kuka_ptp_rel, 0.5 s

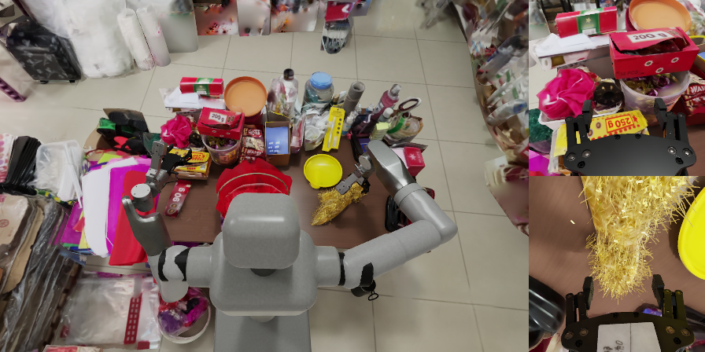R joints 79 65 -94 -85 -13 -16 73, 429 -396 78, 5 -6 -100, 79 62 0, 67. L joints 5 15 -30 -125 -5 48 -46, 464 330 267, 93 -26 -27, -27 -96 -1, 70. Camera -163 2 1239, 47 0 -88, 2 -100 1

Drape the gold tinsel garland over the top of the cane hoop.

R: PTP_REL {A1 -3.67, A2 0.11, A3 -2.82, A4 -4.84, A5 -9.16, A6 8.84, A7 -6.20}
R: GRIP(67.1)
